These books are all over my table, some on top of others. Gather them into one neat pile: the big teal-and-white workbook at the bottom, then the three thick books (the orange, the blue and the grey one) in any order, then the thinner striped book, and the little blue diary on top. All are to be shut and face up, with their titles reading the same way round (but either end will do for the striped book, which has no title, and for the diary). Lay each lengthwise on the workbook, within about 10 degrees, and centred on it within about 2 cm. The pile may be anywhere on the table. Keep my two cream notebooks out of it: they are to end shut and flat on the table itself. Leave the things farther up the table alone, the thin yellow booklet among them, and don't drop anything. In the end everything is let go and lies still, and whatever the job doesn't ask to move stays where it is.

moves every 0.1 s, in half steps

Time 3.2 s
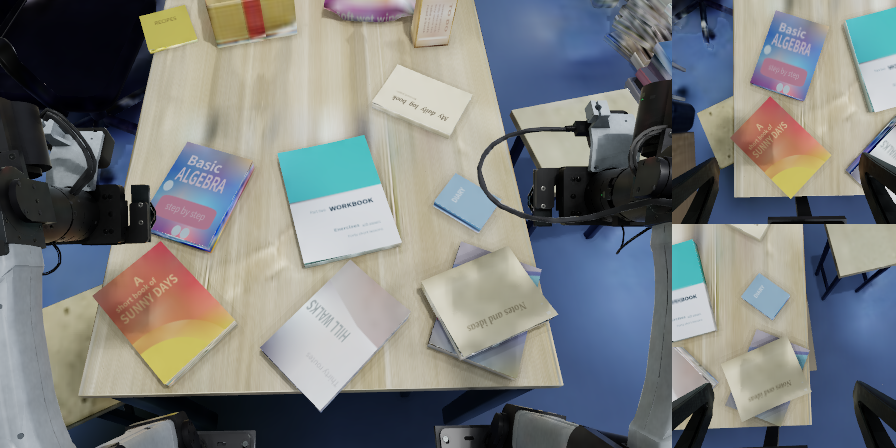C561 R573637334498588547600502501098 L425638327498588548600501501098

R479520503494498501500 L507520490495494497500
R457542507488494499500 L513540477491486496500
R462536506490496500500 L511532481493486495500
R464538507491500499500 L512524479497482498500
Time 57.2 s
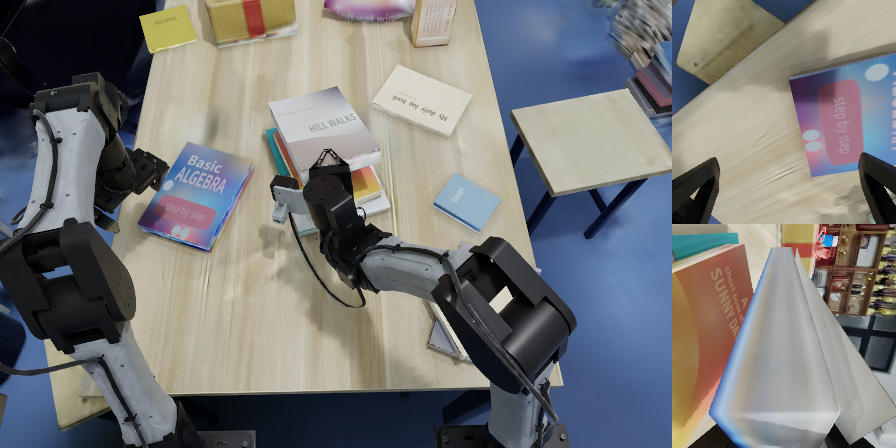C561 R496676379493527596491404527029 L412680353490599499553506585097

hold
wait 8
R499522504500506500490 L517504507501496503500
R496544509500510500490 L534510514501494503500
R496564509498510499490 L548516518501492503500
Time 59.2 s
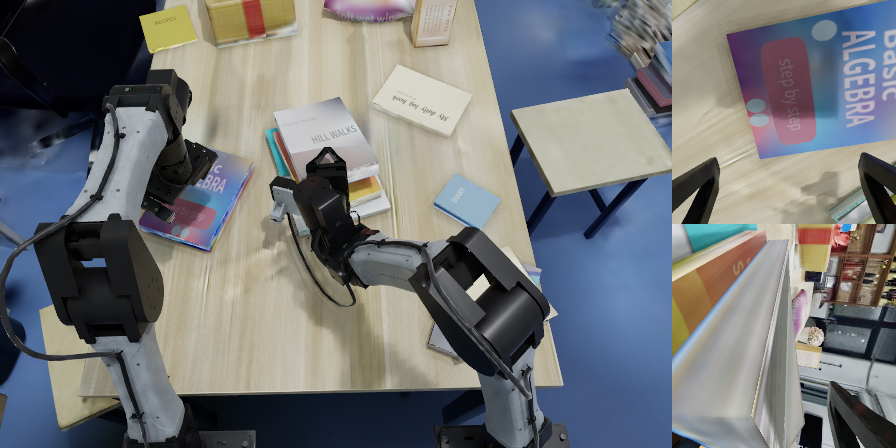C561 R496685381501534594490407534063 L433684361487599505547501588097

R501570481449494487500 L546542514498488506500
R501550460465494495500 L546542514498488506500
R506544441478494500500 L547542513495488507500
R517550422484494499500 L546544514495488507500
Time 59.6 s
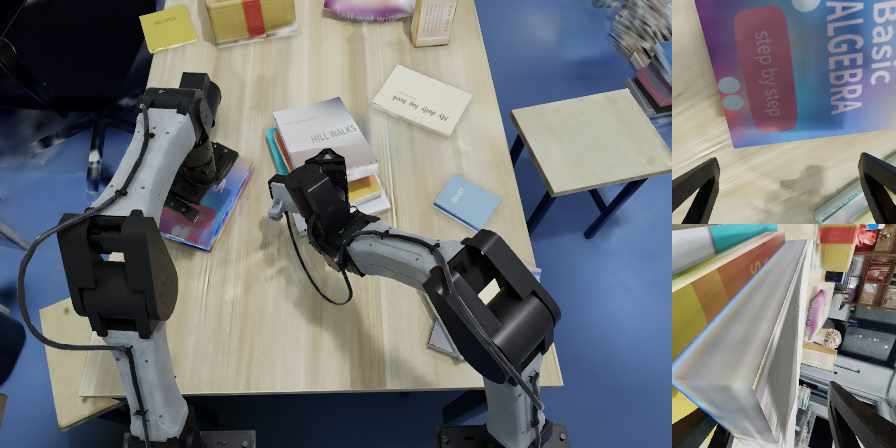C561 R496683378501543590492410543063 L441688363485599506543501590097

R527570404480492491500 L544542518498488506500
R524586419477492487500 L529526517501490506500
R525574432479496485500 L528522519504490505500
R528572437478496483500 L529522522505490506500
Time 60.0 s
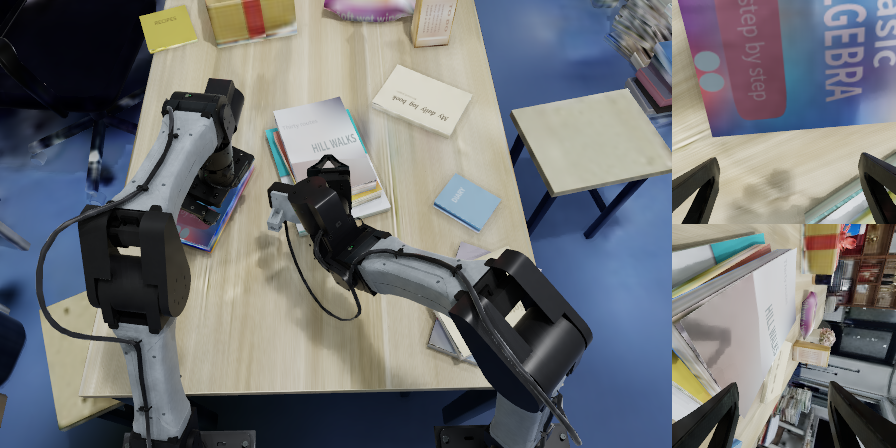C561 R496677371497540591497409540063 L447692364484598506539501592097

R533586438474496478500 L529524522504492505500
R530594445471496475500 L525524517501492506500
R527598453472496474500 L516522518502494504500
R524598458472496474500 L514516522504494505500
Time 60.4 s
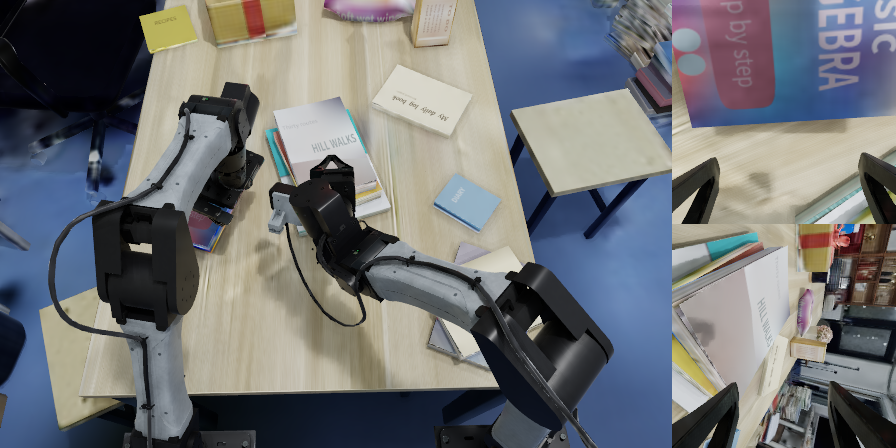C561 R497673368498540591497409540063 L450694365483598506537501593097

R521594461474494475500 L514514519502496504500
R520590463473494476500 L515516517
R519588465474494478500 L515516517502496504500
R515586467476494479500 L514516519
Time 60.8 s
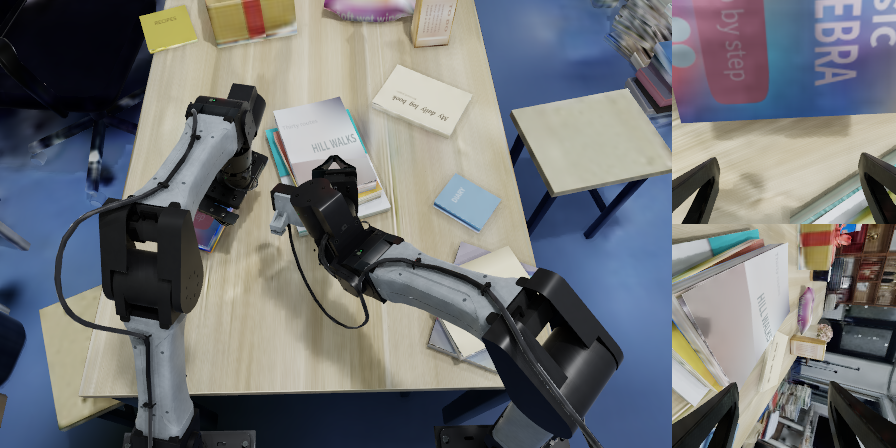C561 R499671366498541591496409541063 L452696366482598506535501593097

R514588469476494479500 L512514518
R513594470474494478500 L509512516
R512596472474494478500 L506508516
R511596473476494479500 L504508515
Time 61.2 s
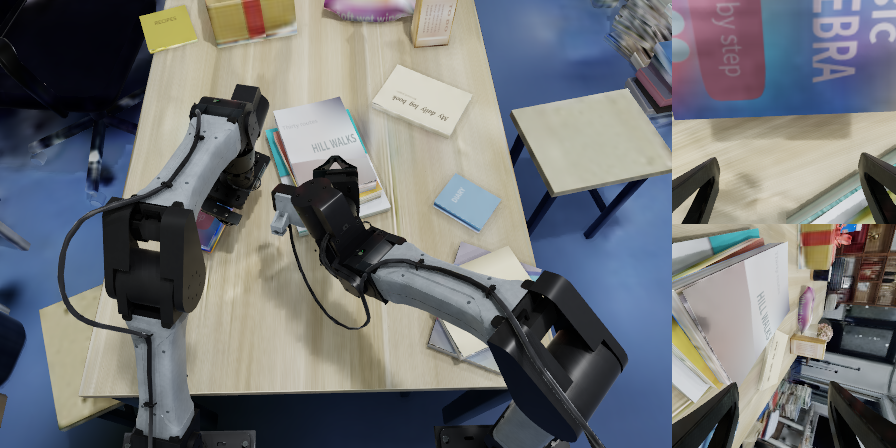C561 R499670366499542591496409542063 L453696366482598507535500594097

R511594473477494480500 L504508515
R511594473477494480500 L504508515
R510590475479494481500 L503508509
R508578481482494483500 L501504506
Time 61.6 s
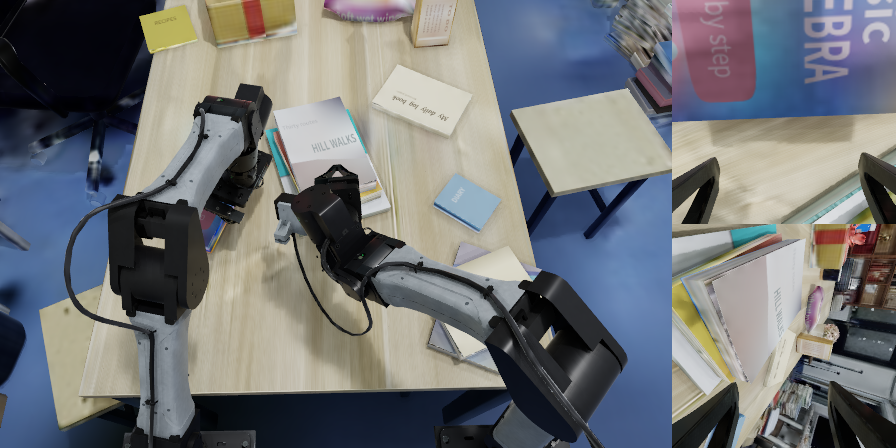C561 R500676363500546589491412546063 L453697368481598507535500594097

R502558489486496488500
R500538493491496492500
R499518497495498497500
R498506499
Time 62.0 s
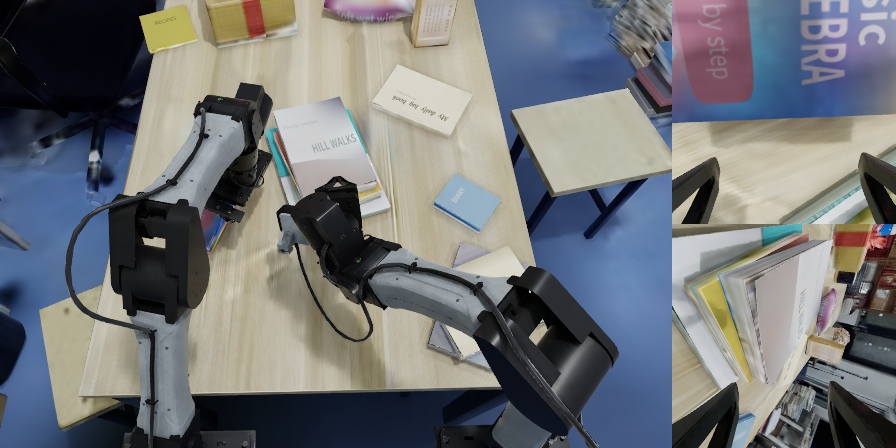C561 R501681362500551586487415550063 L453697368480598507535500594097

hold
hold
hold
hold
hold
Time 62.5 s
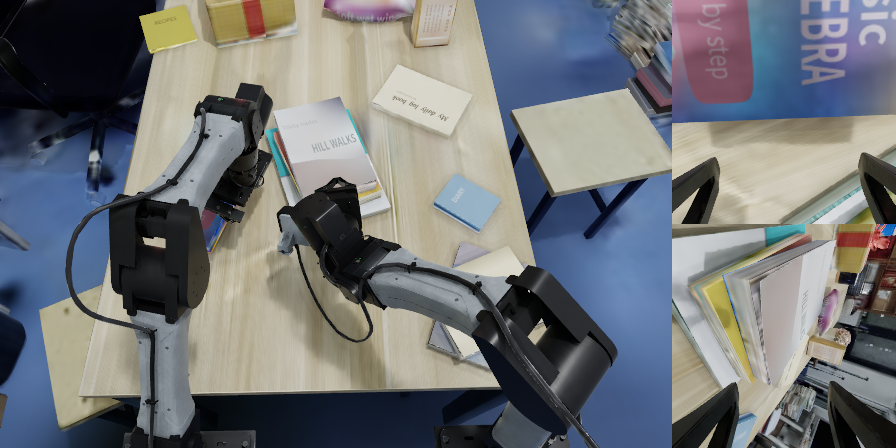C561 R501682362501551586487415551063 L453697368480598507535500594097

R513498499498510506535 L500524500
R528500495494518513535 L502546501
R537496496494526520516 L500560493
R543486498496532527500 L495570479489500502500
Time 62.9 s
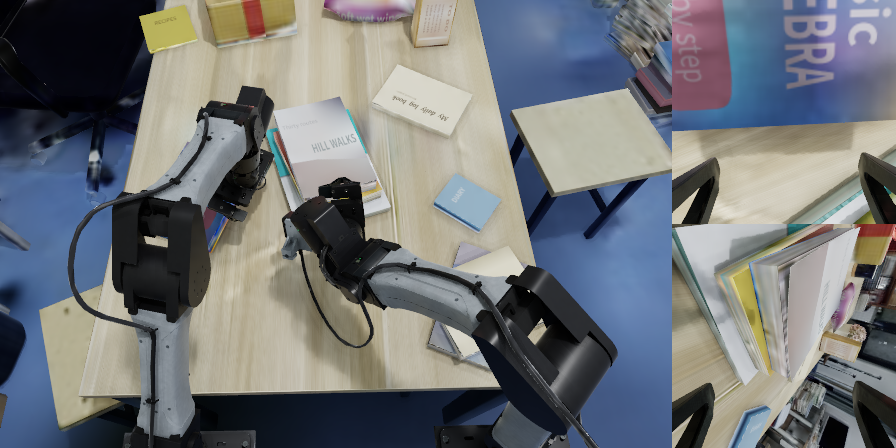C561 R503686359504557582489419557097 L454700371481598511534496594097

R543476500500536529500 L493558478489500502500
R548466504502540533500 L494546481492500502500
R548456508505542535500 L491538482494500501500
R545448512507542536500 L488538482494500501500
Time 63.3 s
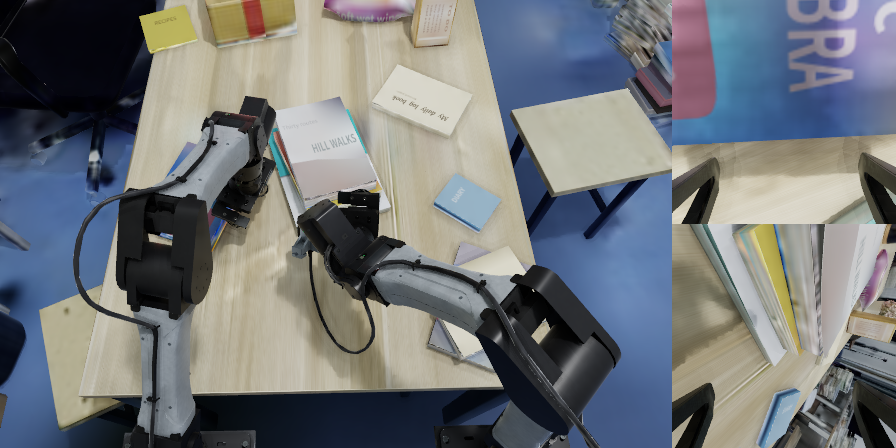C561 R511691355513566574505425566097 L454707371481598511535497594097

R544444513510542536500 L478538483492500502500
R541444514510542536500 L469536489492500502500
R541446514510542536500 L451528501492490502500
R540446513510542536500 L428516514492478502500
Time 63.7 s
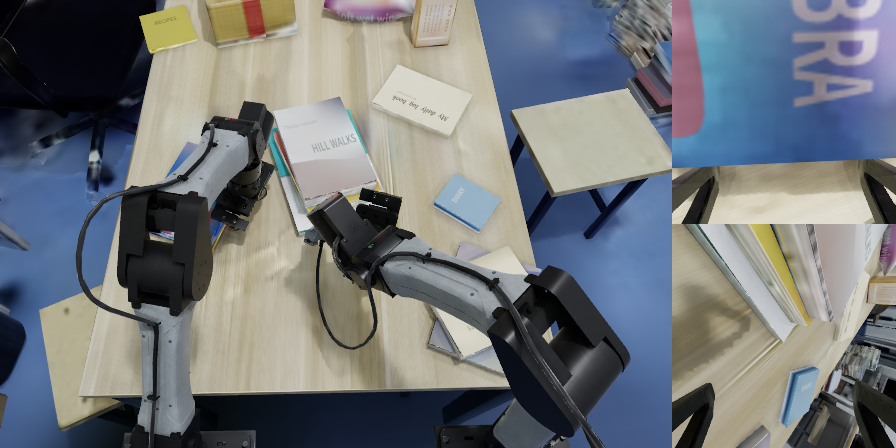C561 R518691354521570568523429566097 L452710372481598509533498594097

R538448511510542536500 L413506528496470499500
R537450510510540536500 L406504531497466501500
R534452511510540536500 L396502528498464503500
R535454509508540534500 L393502526499464504500
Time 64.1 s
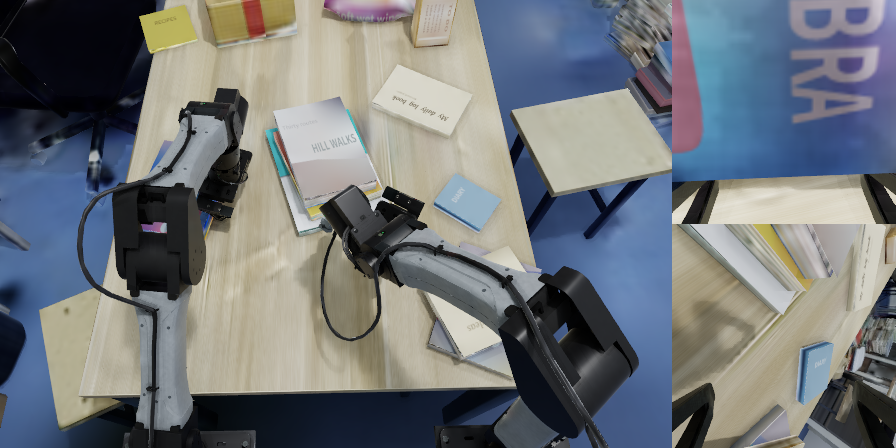C561 R525691352527575561541434563097 L442710378482598505520499598097

R534456511507540536500 L390502522499462504500
R534456511510540536500 L390502519498460506500
R532456510510540536500 L388498515505456506500
R532458507508540534500 L386498514513454506500
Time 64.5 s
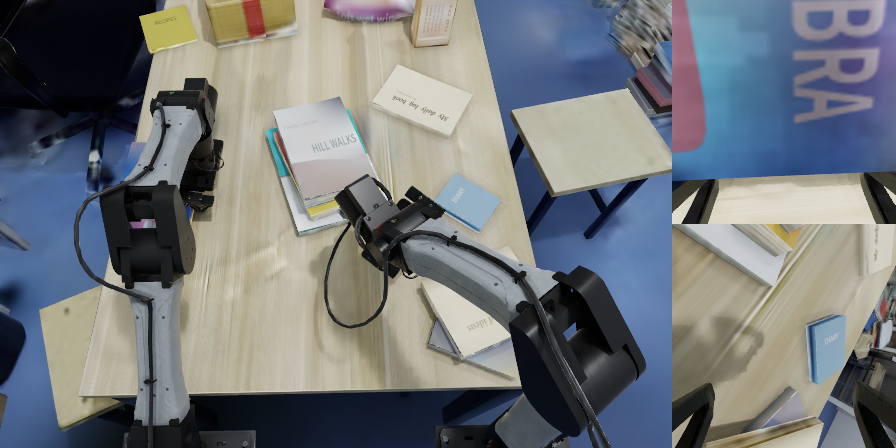C561 R530691350530579553556441557097 L432710383482598503505498600097

R533458508506540533500 L402494506513460506500
R532460510507540532500 L417492501510468507500
R530460509507540532500 L437492496507478507500
R532460507507540532500 L450494495507484507500
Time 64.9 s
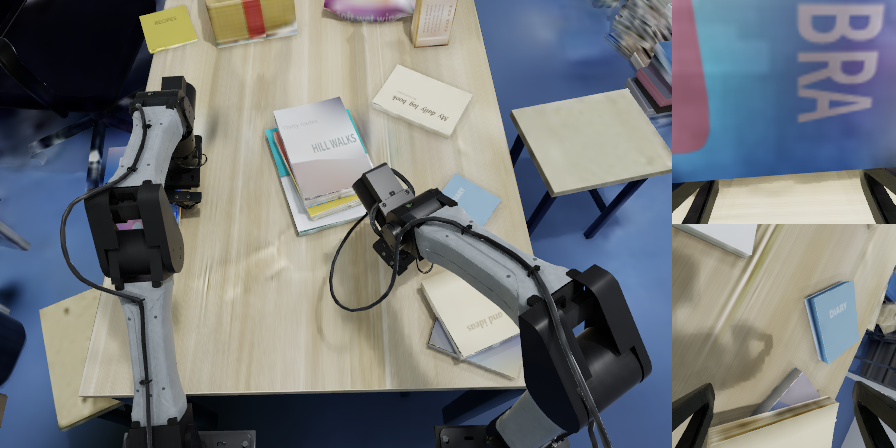C561 R537691348531585541573450547097 L424710385481598506491492599097

R532462507507540532500 L455494491504486508500
R532462507509540530500 L456496487503488507500
R532462507509540530500 L482492488501490506500
R530464506507540529500 L504490491499490504500
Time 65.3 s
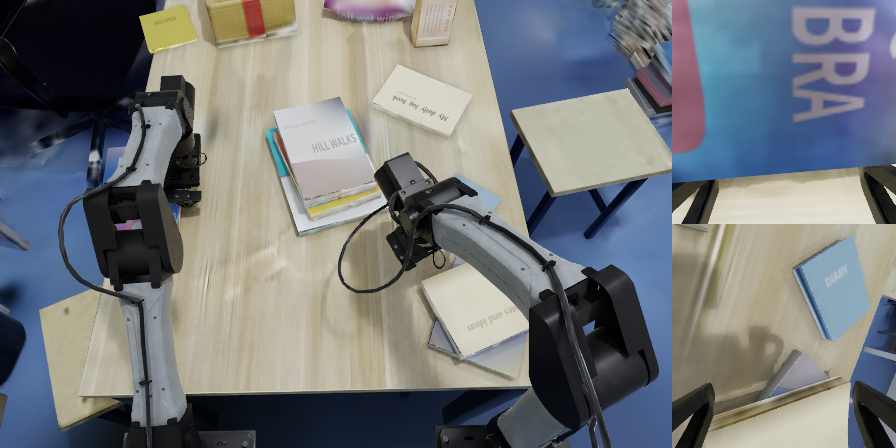C561 R543692346530590533584459535097 L423709386480598508490490599097

R529462508508540527500 L517476490499490504500
R525464510509536526500 L520462492501490506500
R519464511510530521500 L521458497502494504500
R515466510509524518500 L513454502503496502500
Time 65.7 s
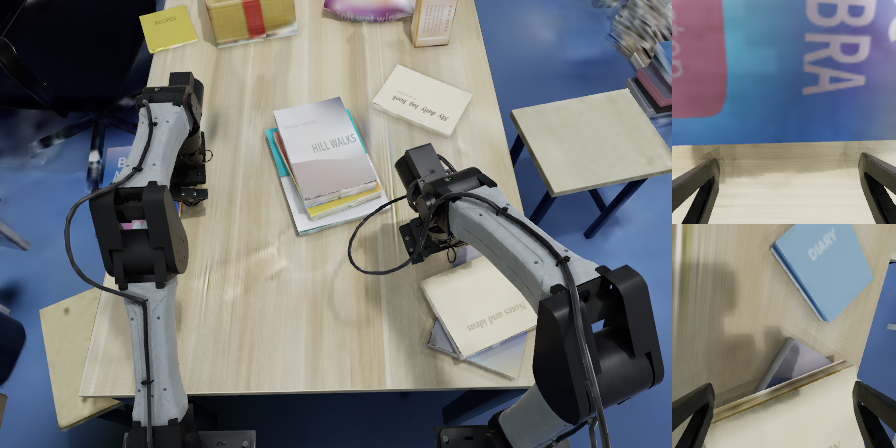C561 R547691345527593524593468520097 L426706385478597506486491599097

R511464512511520515500 L503458499
R510466514511518512500 L495464497
R510464514511516512500 L495474494
R510466517512516511500 L496476492
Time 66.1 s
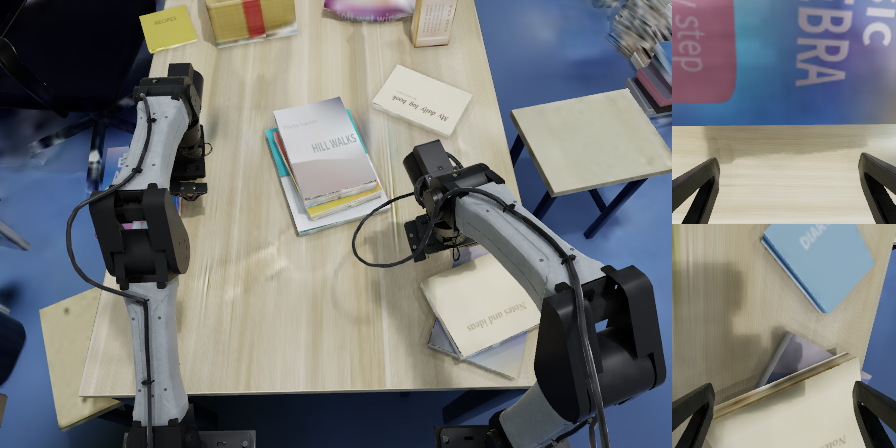C561 R549691344525595521595472515097 L427702385478597507485490598097

R511466515512514511500 L495472494
R511466515510514510500 L495470494
R510466514512512508500 L495474497
R505466518513510506500 L493482495
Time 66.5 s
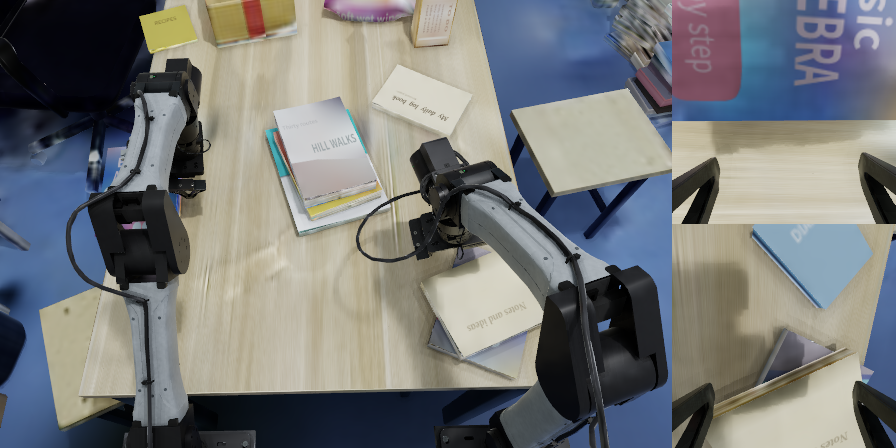C561 R550691344524595519596474510097 L427699385478597507485490598097

R503468517513508506500 L493486495
R503468517513506506500 L495488494
R503468517511506505500 L495488494
R504470512509506504500 L495488494
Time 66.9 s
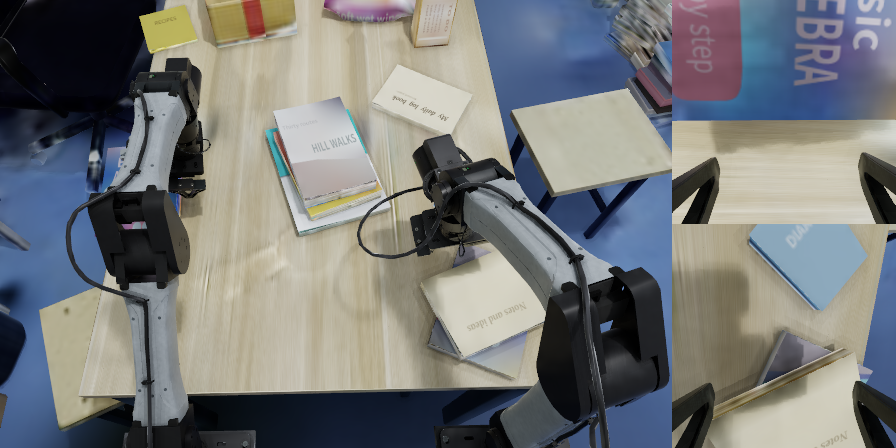C561 R550689345523595521597475508097 L427699385478597507485490598097

R500478510508504503500 L495490494
R502490504 L497490498
L498490499
L498490499
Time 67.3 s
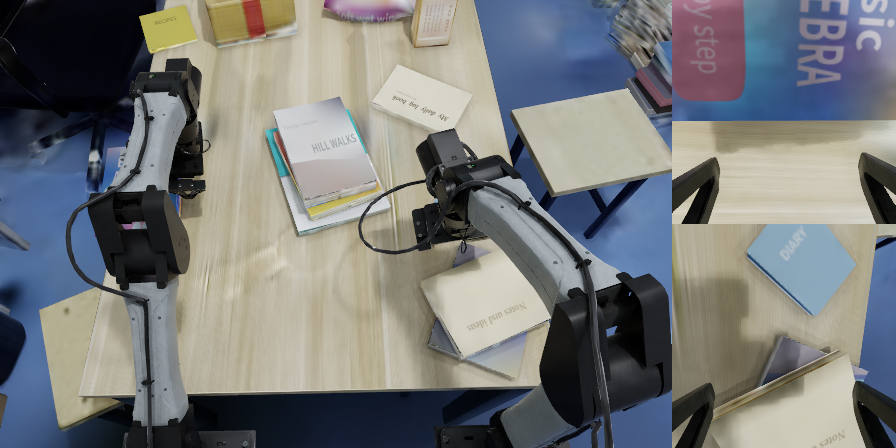C561 R550687346522595523597476506097 L427699384478597506485491598097

L500490500
L500490500
L500490500
L500490500
L500492500
L500494500
hold
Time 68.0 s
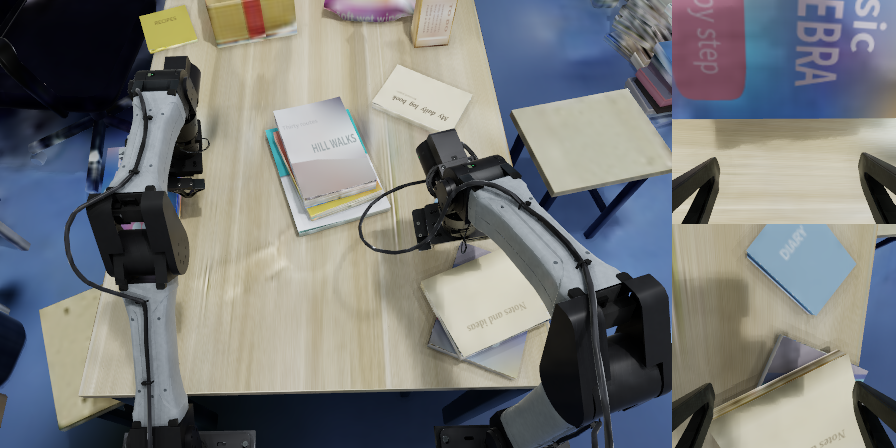C561 R550687346522595523597476506097 L427697384477597507485490598097

hold
hold
hold
R512502496497510505500 L480486501504512491489
R526504491493520510500 L459468503507526483489
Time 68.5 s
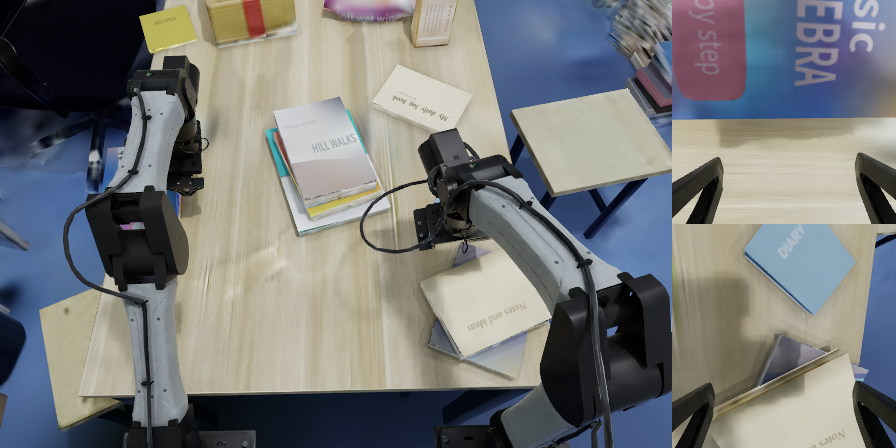C561 R551687346522595522597477505097 L427697384478597507486490598093

R531504490493530514500 L437460503509536477494
R529502493493532517500 L426464510512544472500
R525502495494534520500 L428476514516548472500
R525504495494534520500 L436478519520554470500
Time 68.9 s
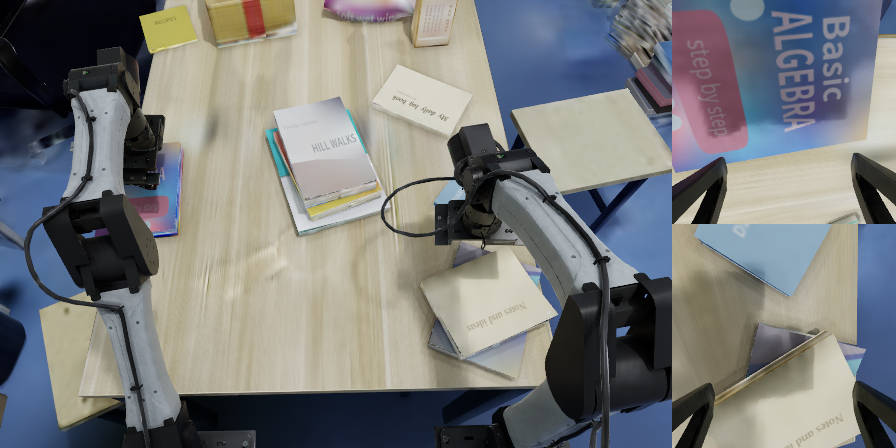C561 R558687343517598513598485487097 L411690383492599515500485599087

R524508492491534520500 L439482519524554473500
R523510494491534520500 L439482522528554473500
R523512494489534519500 L442500514528554473500
R523516494488534521500 L445510513530552474500
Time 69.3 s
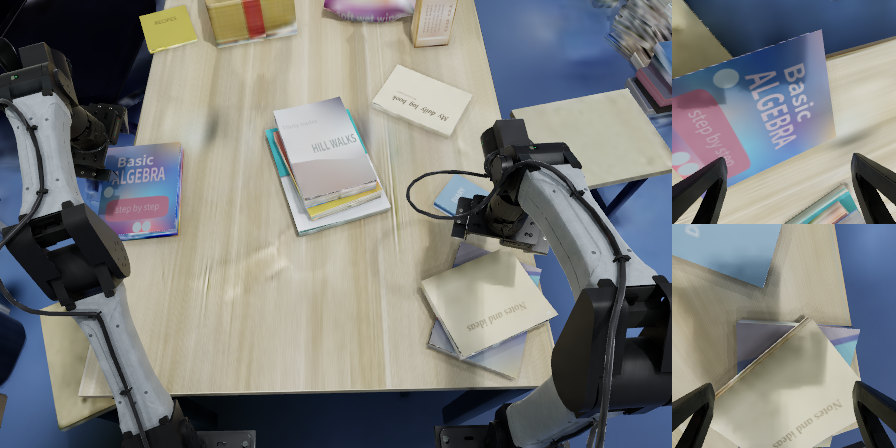C561 R564686342510599507595493469097 L398682384506595530518469593087

R523520494486534520500 L449528507528552473500
R523520494487536523500 L450530509531550475500
R523520494487534523500 L453534509535550478500
R523520494487534523500 L455534506537548477500
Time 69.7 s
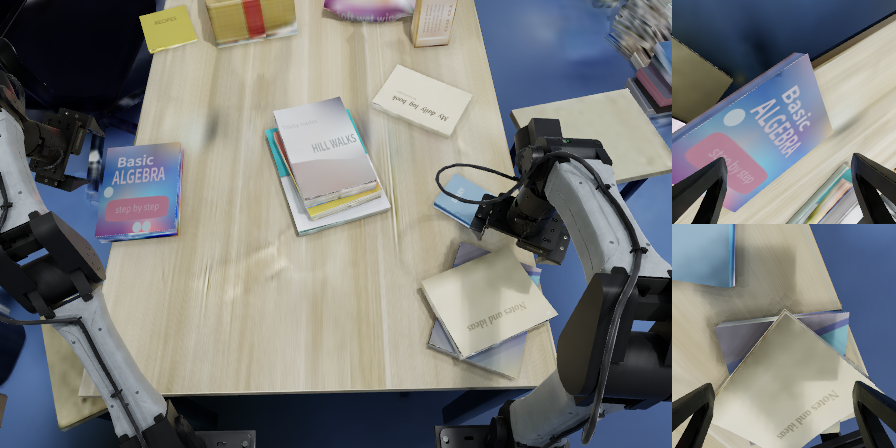C561 R570687340500600500587500451097 L387682382521589541532454583087

R521520495488534521500 L458536505541546479500
R521520495488534521500 L461538505543544479500
R522520493487534523500 L466544504545542480500
R523522494487534523500 L471550504546542478500
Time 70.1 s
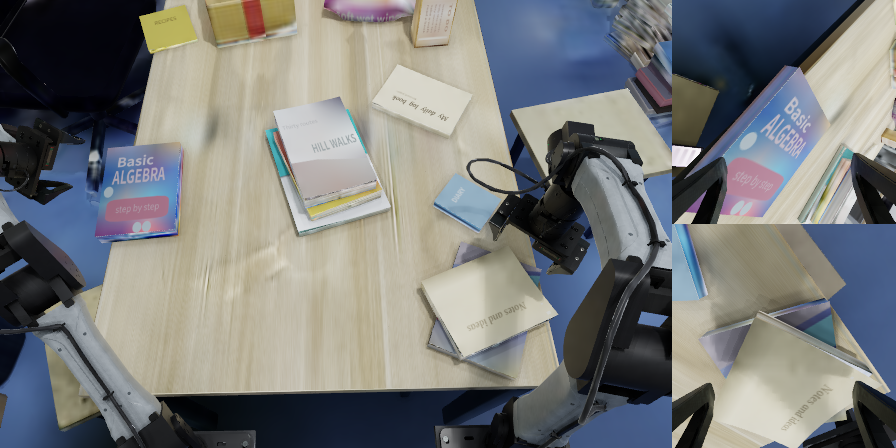C561 R576687338490599496576505435097 L378684381534578552541437566087

R523524494487534523500 L479558503548540479500
R522524496487534523500 L486564500549538478500
R521526495485534521500 L496568495550534476500
R521526495485534521500 L502578494551532474500
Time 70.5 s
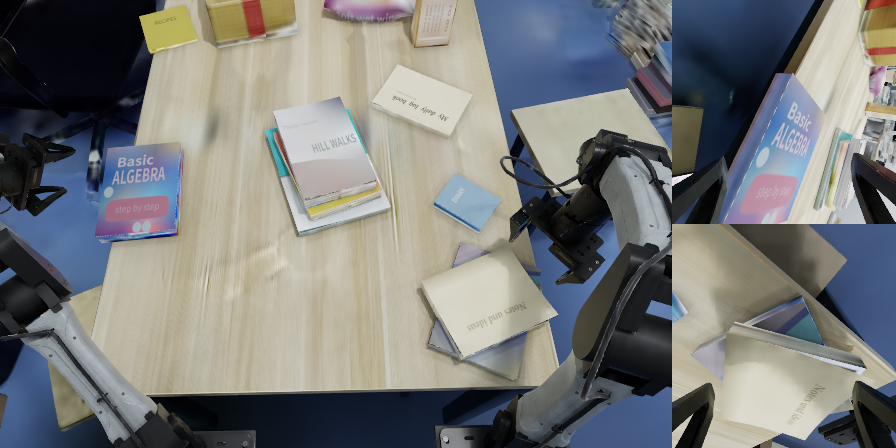C561 R581689336479598493562507422097 L373690380547563561546423544087

R519528494486532520500 L508584488550528473500
R517528497486530517500 L510578490546522476500
R511526498487524515500 L511568491542518478500
R504522501490516510500 L511550495530512481500
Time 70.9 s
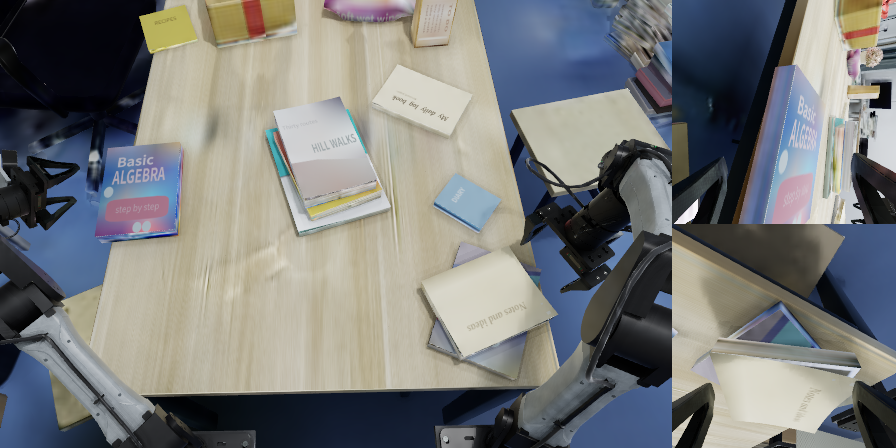C561 R585691334472596491549507413097 L373697378558548566543413525087

R502520501492512509500 L508548496527510485500
R503520499492510509500 L506548495525506485500
R506522499490512510500 L504554491523506484500
R506524499490512510500 L505556486520504482500
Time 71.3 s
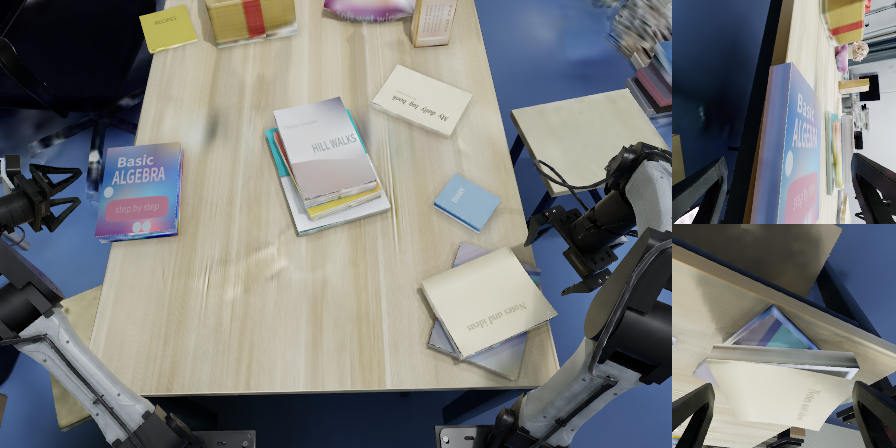C561 R587692334469595491543506410097 L374700378560540569543411514087

R504522501492510509500 L502552489520504485500
R503522499492510509500 L502554489520504485500
R503520499492508509500 L504552491518504484500
R500518500493506507500 L504548491515502486500
